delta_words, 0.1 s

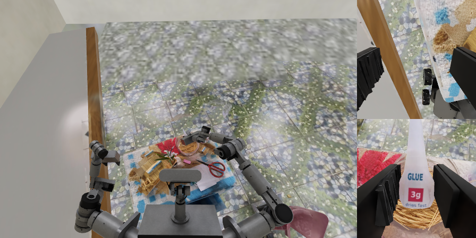R 45 1274 690, -27 82 51, 88 -1 47, 33. L -448 1196 456, 1 100 4, 100 -1 2, 72. Camera 1411, -1 83 56, 100 1 0

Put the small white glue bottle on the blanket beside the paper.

R left 2 down 2 near 4 tipaway 0 close 6 L right 0 tipaway 0
